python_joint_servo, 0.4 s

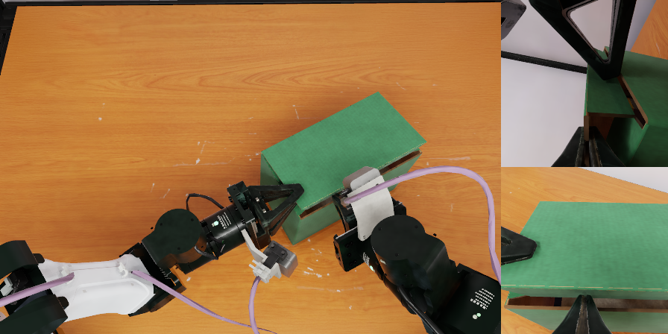R joints 49 45 31 -17 19 10, 225 -122 181, 77 41 -49, 47 -88 1, 0. L joints -53 93 28 69 8 79, 238 -58 189, 48 -88 4, -14 -13 -98, 3. Camera -7 -6 850, 40 2 -92, 0 -100 -2
right.servo_j([0.863, 0.789, 0.541, -0.301, 0.331, 0.183])
right.gripper.move(0.000)
left.servo_j([-0.933, 1.628, 0.483, 1.198, 0.138, 1.378])
left.gripper.move(0.003)

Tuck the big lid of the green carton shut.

right.servo_j([0.879, 0.746, 0.523, -0.299, 0.342, 0.197])
left.servo_j([-0.931, 1.636, 0.481, 1.161, 0.130, 1.450])
left.gripper.move(0.000)
